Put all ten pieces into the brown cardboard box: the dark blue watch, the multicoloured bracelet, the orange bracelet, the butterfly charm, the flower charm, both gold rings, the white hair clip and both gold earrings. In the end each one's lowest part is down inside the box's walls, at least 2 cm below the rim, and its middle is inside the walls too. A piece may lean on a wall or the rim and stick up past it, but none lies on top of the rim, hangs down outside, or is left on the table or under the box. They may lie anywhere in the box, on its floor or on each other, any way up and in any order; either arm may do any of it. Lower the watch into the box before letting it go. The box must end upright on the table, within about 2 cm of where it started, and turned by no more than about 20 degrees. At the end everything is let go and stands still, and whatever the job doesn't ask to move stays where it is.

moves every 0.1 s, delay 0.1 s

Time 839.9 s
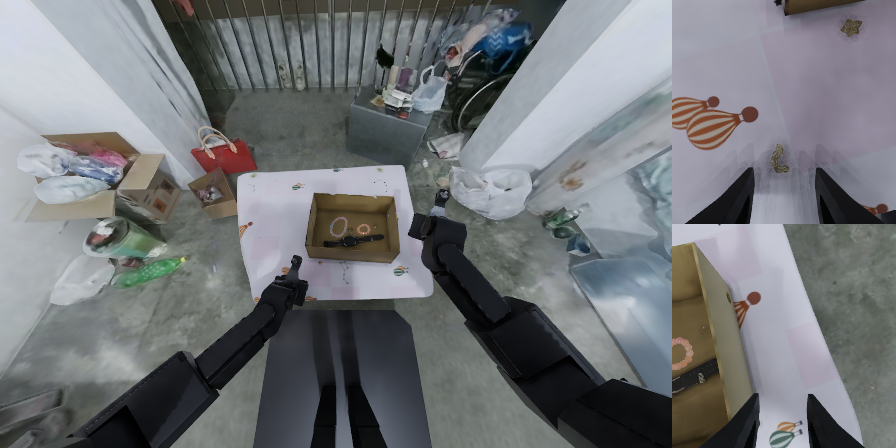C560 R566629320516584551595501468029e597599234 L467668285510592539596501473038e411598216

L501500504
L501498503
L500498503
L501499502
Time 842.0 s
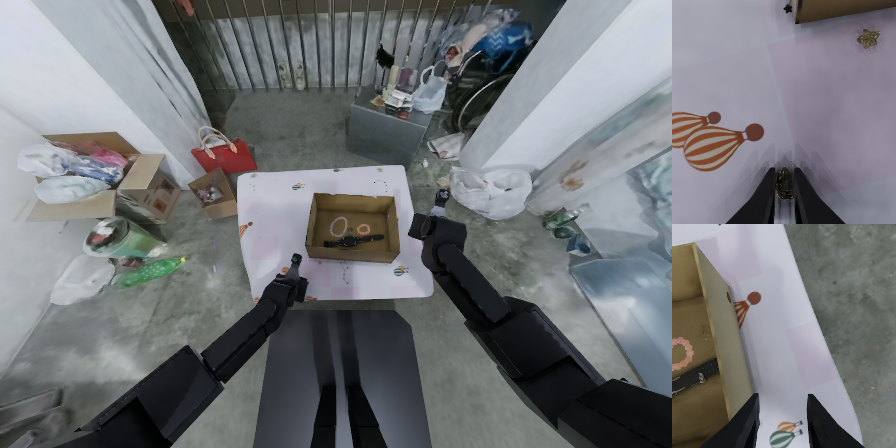C560 R566629320516584551595501468029e597599234 L467671288509592539597501475011e413599217

L502464502503501499490
L502478502504502498490
L498493496
L496497495
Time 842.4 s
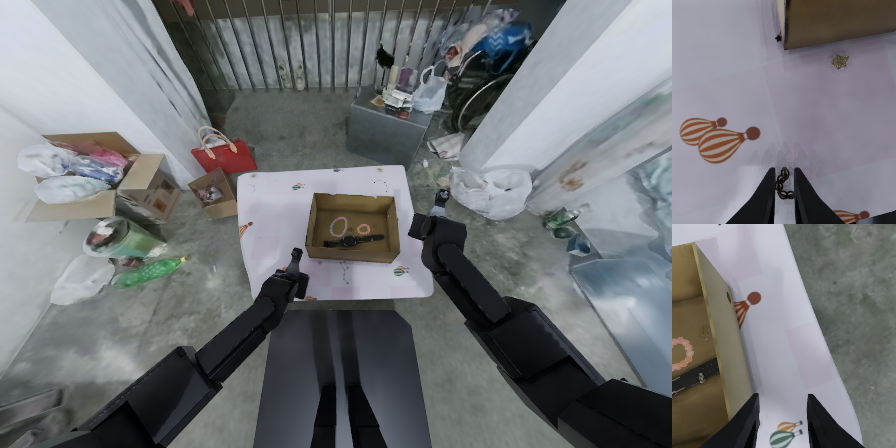C560 R566629320516584551595501468029e597599234 L469663289511591539597500475011e412599217

L496496496
L496496495
L498496497
L500497499
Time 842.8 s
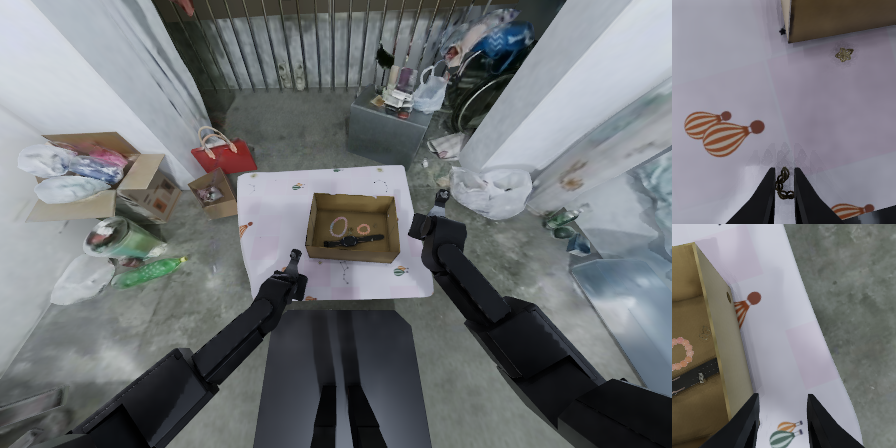C560 R566629320516584551595501468029e597599234 L468663288510591539597500474011e411598217

L501497501
hold
hold
hold
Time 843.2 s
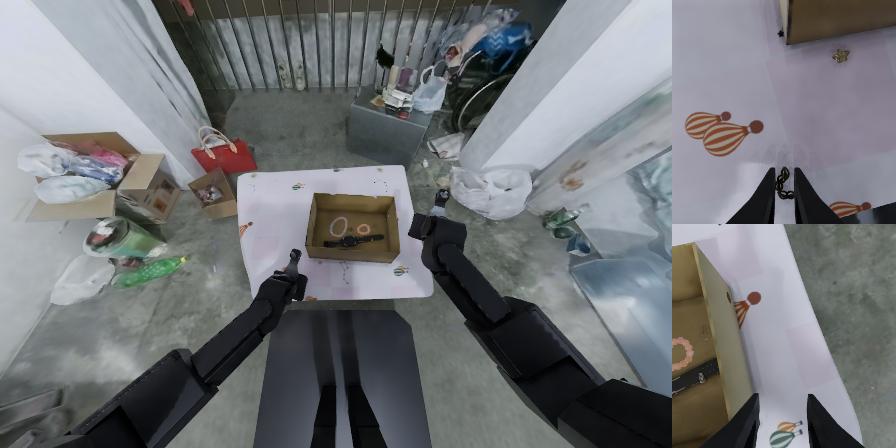C560 R566629320516584551595501468029e597599234 L468662288511591540597500474011e411598217

hold
L506486506
L513472513501500500490
L525459524504500498490
L532453533504500498490
L540454537504501497490
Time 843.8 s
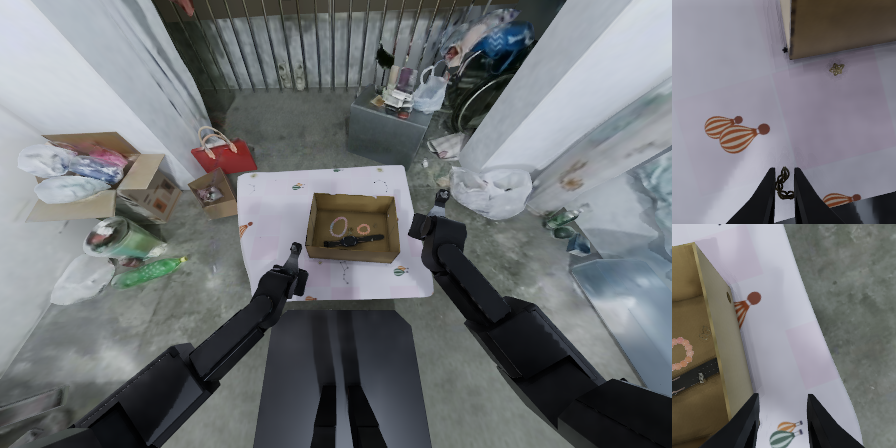C560 R566629320516584551595501468029e597599234 L469653291506592538597504475011e412599220

L545456537504501496490
L539468534503501497490
L536476532503501497490
L531484528
